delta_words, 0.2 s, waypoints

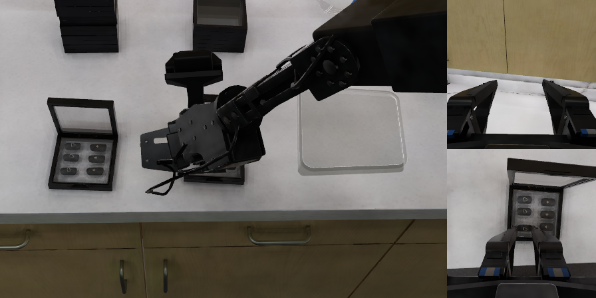R 29 666 424, 7 88 46, 99 -11 6, 20. L -367 213 219, -27 -10 96, 96 2 28, 65. Camera 701, 7 83 55, 100 -9 0

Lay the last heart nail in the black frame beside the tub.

R left 2 up 2 away 1 tipaway 0 close 5 L right 0 tipaway 0
